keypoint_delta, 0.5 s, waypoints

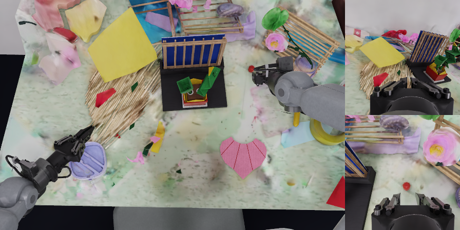R 289 1258 520, -13 85 50, 99 5 16, 35. L -243 1164 303, 55 36 75, 83 -33 -45, 9. Camera 1326, 0 96 28, 100 0 0

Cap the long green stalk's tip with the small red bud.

R482546541510506499520501495 L500500500496501502503499498
